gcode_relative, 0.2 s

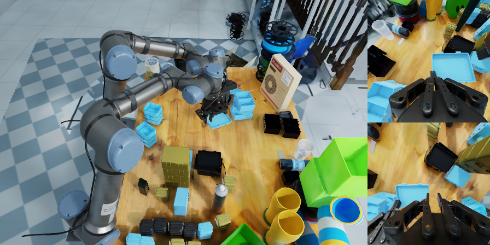R 549 158 234, 0 0 -100, -92 -40 0, 25. L 650 251 195, 20 -46 -87, -92 -40 1, 2. Camera 426 -635 1159, 0 64 -77, 100 0 0

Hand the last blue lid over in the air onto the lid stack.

T1 G91 G1 X-5.5 Y-4.1 Z7.9 A0.0 B0.0 C0.0 S24.2
T2 G91 G1 X0.0 Y0.0 Z0.0 A0.0 B0.0 C0.0 S0.2
